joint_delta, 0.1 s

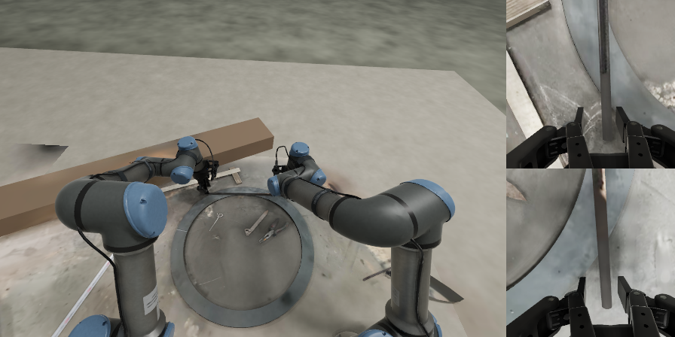R joints -63 -122 -93 -56 90 298, 636 -209 34, 0 0 -100, 100 -2 0, 38. L joints -91 -121 -95 -54 81 88, 636 201 36, 0 -16 -99, -100 0 0, 39. Camera -44 -27 977, 66 0 -75, 4 -100 3

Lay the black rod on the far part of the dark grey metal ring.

R500509503489501500501 L501507504488500501499
